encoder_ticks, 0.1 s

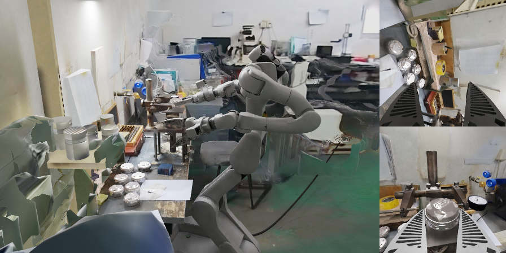R joints -123 -63 15 -150 69 -20 -42, 522 -227 382, 94 11 -32, 12 -99 1, 79. L joints 154 -17 -14 -165 -98 22 25, 364 252 362, 94 -2 -35, 35 -3 94, 119. Camera -328 1662 974, 36 -87 -34, -92 -38 0
643,1332,2218,345,2828,1825,1574,79,3795,1858,1890,176,933,2295,2334,119

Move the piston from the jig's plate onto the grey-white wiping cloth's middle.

524,1377,2333,287,2829,1798,1598,38,3795,1858,1890,176,933,2295,2334,119
